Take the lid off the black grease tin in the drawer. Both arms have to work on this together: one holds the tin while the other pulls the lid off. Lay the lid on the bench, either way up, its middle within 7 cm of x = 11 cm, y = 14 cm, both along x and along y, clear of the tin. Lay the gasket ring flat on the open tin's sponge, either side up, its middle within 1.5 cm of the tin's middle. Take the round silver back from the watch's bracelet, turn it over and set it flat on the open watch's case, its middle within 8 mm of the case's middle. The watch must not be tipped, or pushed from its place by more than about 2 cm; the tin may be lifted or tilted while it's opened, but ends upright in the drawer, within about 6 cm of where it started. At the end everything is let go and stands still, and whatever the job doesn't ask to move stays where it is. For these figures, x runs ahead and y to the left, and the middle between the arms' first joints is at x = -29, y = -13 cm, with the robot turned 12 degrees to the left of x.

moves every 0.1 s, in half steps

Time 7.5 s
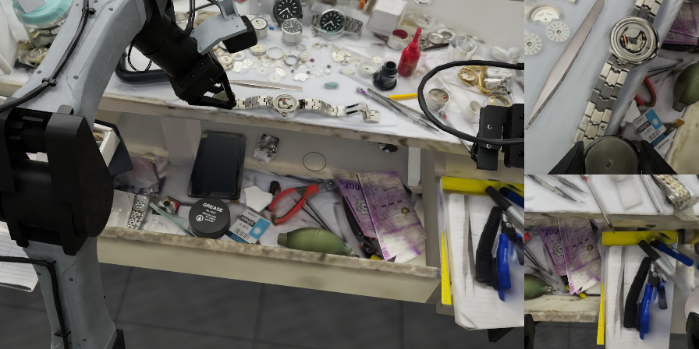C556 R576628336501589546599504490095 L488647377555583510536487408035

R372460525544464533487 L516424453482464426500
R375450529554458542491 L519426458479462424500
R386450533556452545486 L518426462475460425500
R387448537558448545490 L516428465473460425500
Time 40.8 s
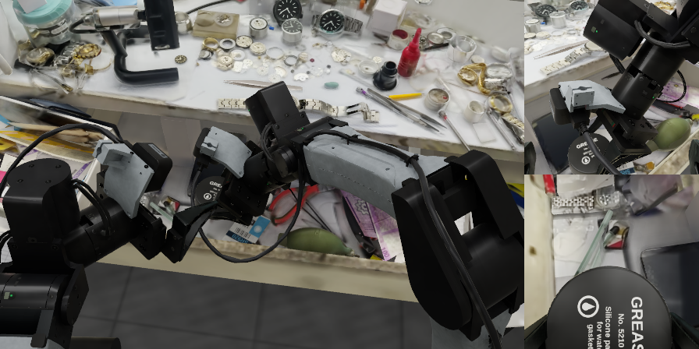C556 R483681357435575513526506596070 L477642336565529570573501432097

R528344485453514548490
R525346478442514538490
R519350479444508528490
R520360472448504519490
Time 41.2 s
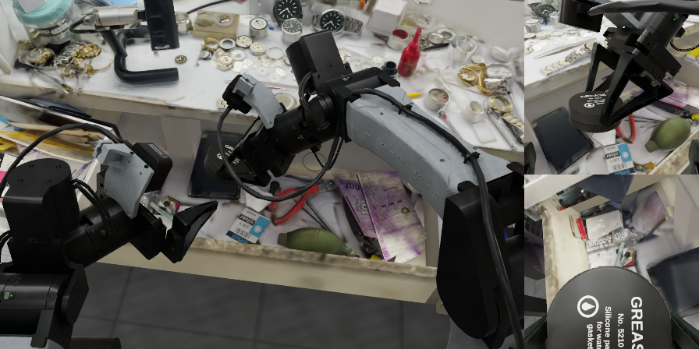C556 R490655357423563506533533588070 L477642336565529570573501432097

R517398467462500513490
R513436469469498509490
R506478475477496506490
R500488486485496505490
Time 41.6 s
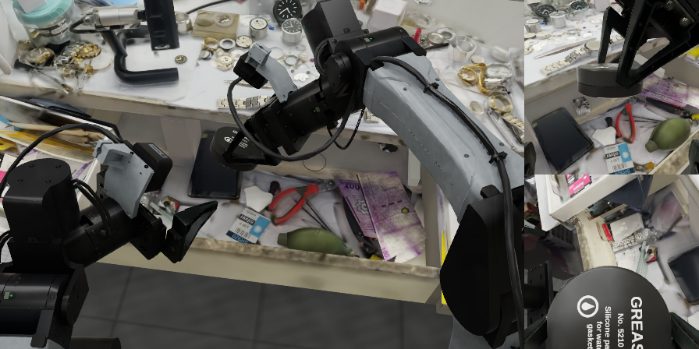C556 R492645354422562499534544583070 L477642336565529570573501432097

R494490499493496507490
R491490506497496509490
R491492510499496508490
R490490512500498510490
